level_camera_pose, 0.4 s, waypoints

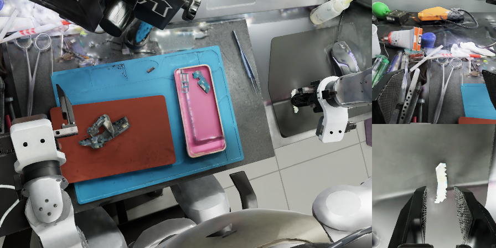R 500 697 103, 0 100 0, -99 0 -11, 26. L -29 610 79, -20 33 92, 98 -2 21, 82. Camera 702, 33 94 6, 94 -33 0
R625674276500600500401500489026 L493653270480533592598498521082

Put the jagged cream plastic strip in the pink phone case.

R625677276500600500401500489026
